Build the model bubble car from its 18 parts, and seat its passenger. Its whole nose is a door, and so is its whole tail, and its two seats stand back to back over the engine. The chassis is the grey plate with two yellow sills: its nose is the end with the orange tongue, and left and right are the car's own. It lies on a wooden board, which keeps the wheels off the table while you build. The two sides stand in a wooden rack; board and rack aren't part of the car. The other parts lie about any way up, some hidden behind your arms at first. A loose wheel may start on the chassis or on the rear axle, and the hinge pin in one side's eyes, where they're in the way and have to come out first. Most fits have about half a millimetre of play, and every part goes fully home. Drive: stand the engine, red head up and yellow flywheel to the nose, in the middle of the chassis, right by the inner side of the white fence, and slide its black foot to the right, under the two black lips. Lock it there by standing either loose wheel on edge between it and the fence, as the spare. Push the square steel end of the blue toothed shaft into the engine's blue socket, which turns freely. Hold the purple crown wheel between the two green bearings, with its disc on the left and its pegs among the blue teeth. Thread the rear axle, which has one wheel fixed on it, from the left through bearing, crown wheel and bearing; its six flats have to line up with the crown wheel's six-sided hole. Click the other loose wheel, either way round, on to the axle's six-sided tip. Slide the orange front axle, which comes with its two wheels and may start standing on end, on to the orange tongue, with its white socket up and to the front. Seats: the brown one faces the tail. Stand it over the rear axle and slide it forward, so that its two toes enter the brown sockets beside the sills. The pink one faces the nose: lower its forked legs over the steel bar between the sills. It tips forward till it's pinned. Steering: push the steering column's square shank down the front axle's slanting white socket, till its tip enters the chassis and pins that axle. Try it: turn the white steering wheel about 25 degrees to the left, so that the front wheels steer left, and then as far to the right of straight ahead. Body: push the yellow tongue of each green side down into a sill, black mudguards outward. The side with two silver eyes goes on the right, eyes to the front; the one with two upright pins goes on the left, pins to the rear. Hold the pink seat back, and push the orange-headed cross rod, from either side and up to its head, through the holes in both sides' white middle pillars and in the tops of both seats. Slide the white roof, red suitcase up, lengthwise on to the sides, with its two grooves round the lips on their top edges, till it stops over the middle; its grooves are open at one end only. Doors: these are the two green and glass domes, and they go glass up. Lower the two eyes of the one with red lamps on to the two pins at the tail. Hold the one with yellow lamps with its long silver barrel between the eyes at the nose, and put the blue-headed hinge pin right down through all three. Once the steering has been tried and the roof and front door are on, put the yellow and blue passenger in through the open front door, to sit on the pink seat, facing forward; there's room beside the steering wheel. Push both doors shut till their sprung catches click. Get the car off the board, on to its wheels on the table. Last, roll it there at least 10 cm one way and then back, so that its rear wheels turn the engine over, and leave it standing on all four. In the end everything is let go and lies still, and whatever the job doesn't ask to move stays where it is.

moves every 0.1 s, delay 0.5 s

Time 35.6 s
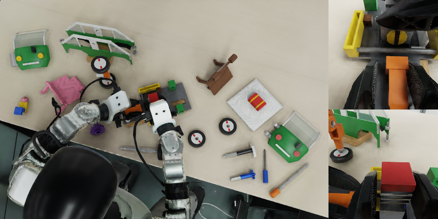C572 R485715332465521591593498536033e504708244 L478725324581551530534502406031e409703280

hold
R503498492 L500500499
R505497485 L500501498
R504495487 L500501498
R504494489 L501500498
R504495489
R504497489
